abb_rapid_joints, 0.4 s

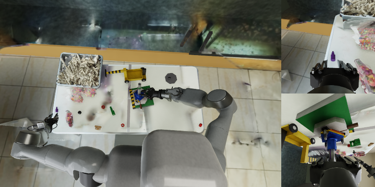R joints 13 64 -108 69 -101 -27 17, 490 57 138, 18 85 -50, -98 21 0, 22. L joints 24 -17 90 -52 -120 -28 18, 310 712 41, 69 16 -71, 23 -97 -1, 38. Camera 70 47 1388, 32 0 -95, 5 -100 1
T_ROB_R: MoveAbsJ [12.7,63.7,-107.6,69.3,-101.2,-27.0,17.2], vmax, fine, tool0;
T_ROB_R: g_MoveTo 21.8;
T_ROB_L: MoveAbsJ [24.4,-17.4,89.8,-52.2,-120.3,-28.0,18.3], vmax, fine, tool0;
T_ROB_L: g_MoveTo 37.5;

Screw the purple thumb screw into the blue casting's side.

T_ROB_R: g_MoveTo 0.0;
T_ROB_L: MoveAbsJ [24.8,-18.8,89.5,-50.1,-121.1,-27.5,19.0], vmax, fine, tool0;
T_ROB_L: g_MoveTo 36.3;
